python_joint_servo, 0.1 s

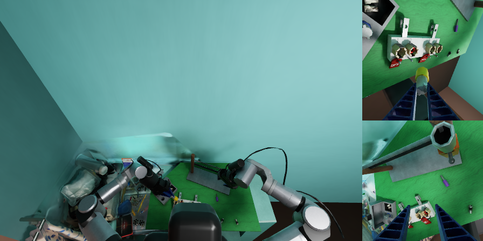R joints -90 -90 67 -117 -99 67 1, 399 -209 295, 35 18 -92, -56 -75 -36, 41. L joints -62 66 -50 -97 118 71 49, 343 85 220, -14 -64 -76, 13 -77 62, 18. Camera -65 0 1267, 71 3 -71, 2 -100 -2
right.servo_j([-1.571, -1.565, 1.175, -2.049, -1.734, 1.164, 0.019])
right.gripper.move(0.041)
left.servo_j([-1.080, 1.157, -0.876, -1.687, 2.059, 1.244, 0.852])
left.gripper.move(0.018)

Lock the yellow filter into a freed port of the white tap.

right.servo_j([-1.515, -1.639, 1.165, -2.142, -1.750, 0.999, 0.116])
right.gripper.move(0.042)
left.servo_j([-0.941, 1.139, -0.786, -1.676, 2.140, 1.197, 0.903])
left.gripper.move(0.000)
